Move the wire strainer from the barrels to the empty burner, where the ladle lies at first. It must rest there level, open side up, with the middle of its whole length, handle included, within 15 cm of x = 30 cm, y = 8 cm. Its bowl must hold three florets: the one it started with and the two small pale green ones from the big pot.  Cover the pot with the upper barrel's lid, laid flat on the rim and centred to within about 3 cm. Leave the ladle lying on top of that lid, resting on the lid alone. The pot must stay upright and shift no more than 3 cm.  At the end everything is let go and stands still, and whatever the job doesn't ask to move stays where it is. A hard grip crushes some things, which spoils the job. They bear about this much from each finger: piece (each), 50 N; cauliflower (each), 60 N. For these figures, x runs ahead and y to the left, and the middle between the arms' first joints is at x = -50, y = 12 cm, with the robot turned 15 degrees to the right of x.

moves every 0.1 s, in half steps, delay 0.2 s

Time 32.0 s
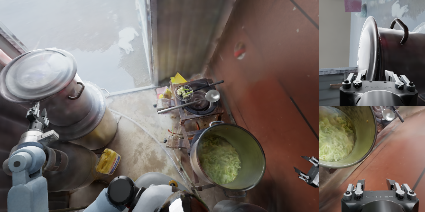C564 R646673271521585549542447574050e619634148 L360669332462534586513594469043e403673182

L503508514508496504494
L504518524515494508494
L518542540523494511500
L519550551530490515500
L525558557529492511500
L522552554526492508500
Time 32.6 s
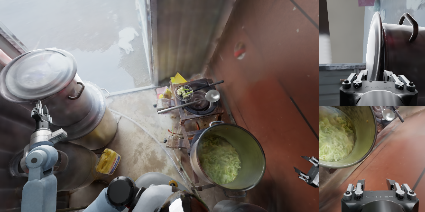C564 R646673271521585549542447574050e619634148 L360673339453513587504599487039e400680185

L504536549515496506500
L494524551505500503500
L473508545
L470504544e473516547
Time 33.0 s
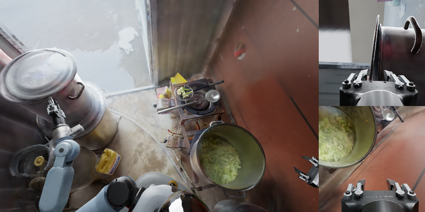C564 R646673271521585549542447574050e619634148 L361679351450500586499600500039e393690195

L472500535e479516539
L479502530
L489502516499500498462
L497502505499500498462
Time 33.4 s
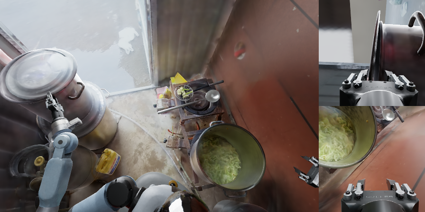C564 R646673271521585549542447574050e619634148 L356679357449499586499600500039e389691201

L500502500500500500474
L500500500500500500488
L500500500500500500488
L500500500500500500488
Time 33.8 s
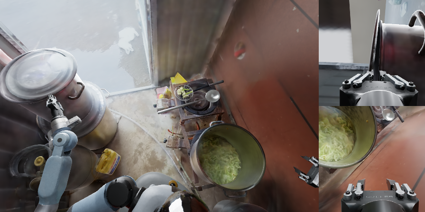C564 R646673271521585549542447574050e619634148 L356680358449500586499600500014e389691202

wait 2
L508500485
L516500472
L522500465
L522500465
L519500468e522518472
L516500472e521520474
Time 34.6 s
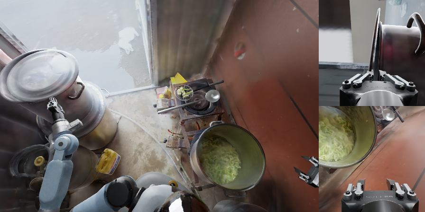C564 R646673271521585549542447574050e619634148 L359680352449500586499600500014e392692198

L509500482
L504500492
hold
hold
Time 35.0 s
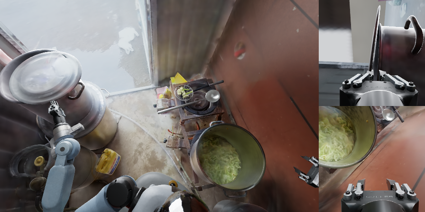C564 R646673271521585549542447574050e619634148 L361680349449500586499600500014e394694194

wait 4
L499500496500500500522
L499500496500500500522
L499500498500500500517
L503500501500500500505
hold
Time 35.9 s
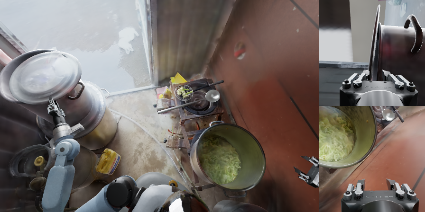C564 R646673271521585549542447574050e619634148 L361680348449500586499600500033e394694194

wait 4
L487500519
L477500537
L473502539
L475502532
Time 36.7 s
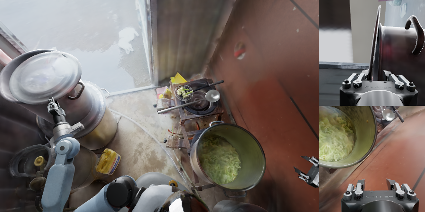C564 R646673271521585549542447574050e619634148 L360679352450500586499600500033e393694197

L485500518500498500467
L493500504500498500467e499512509
L498500501500500500478e503512501
L497500499500500500488
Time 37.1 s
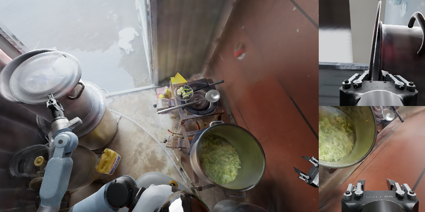C564 R646673271521585549542447574050e619634148 L357680357449500586499600499014e390694202

L497500499500500500488
L497500499500500500488
hold
hold
hold
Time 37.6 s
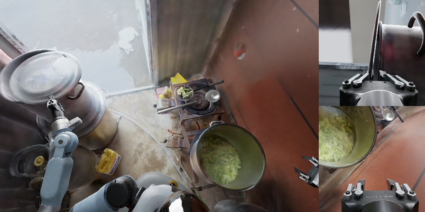C564 R646673271521585549542447574050e619634148 L357680357449500586500600499014e390695202

hold
L502478499503500501490
L504454501
L536446501503510503490
L566442501506520504490
L608450502508532506490
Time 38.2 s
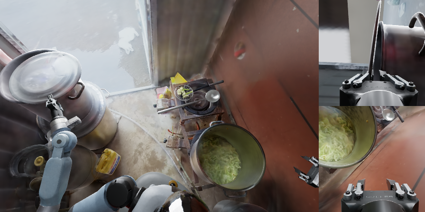C564 R646673271521585549542447574050e619634148 L360677356453503588501600497013e390695201

L631456500510538505490e521524474
L639464498509540503490
L639464498508540504490
L635470495508540504490
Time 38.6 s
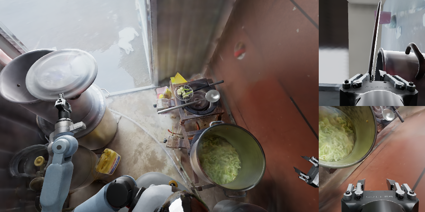C564 R646673271521585549542447574050e619634148 L383675357475502597501600498014e393696197

L635476493509540501490
L634484491509538501490
L635492488509538501490
L637500486508538499490
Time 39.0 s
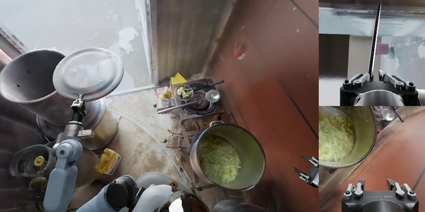C564 R646673271521585549542447574050e619634148 L410675356503502600500600498014e395699194

L636504484506536498490
L632510483506536498490
L633512483508536497490
L635516480508536497490
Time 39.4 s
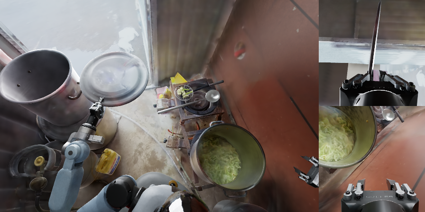C564 R646673271521585549542447574050e619634148 L437681353529502596499600498014e395700195

L634518478506536498490
L636518478505536496490
L636516478507538496490
L638516477507538496490
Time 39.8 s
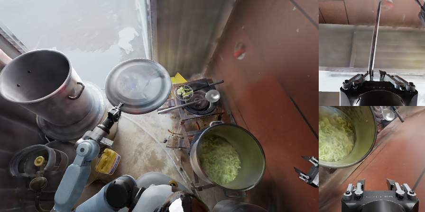C564 R646673271521585549542447574050e619634148 L463689350552502586498600498014e391700202

L636516478505536496490
L632516477504536494490
L630516478504536494490
L630516471504538494490e469476628
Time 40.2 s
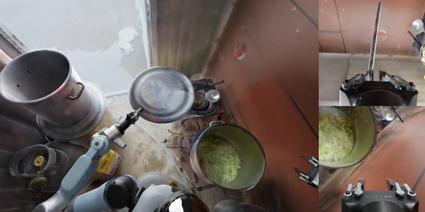C564 R646673271521585549542447574050e619634148 L490697345572502569498600499014e384699219

L630516465503538495490e477468640
L623512451503540495490
L616512438503544495490
L606504418504546494490
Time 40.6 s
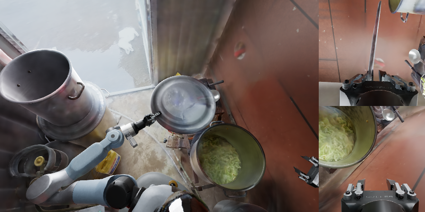C564 R646673271521585549542447574050e619634148 L516705338588502547498600499014e380694245

L597500404504548494490
L585496394502548493490
L574492387502546493490
L562490395500542494490
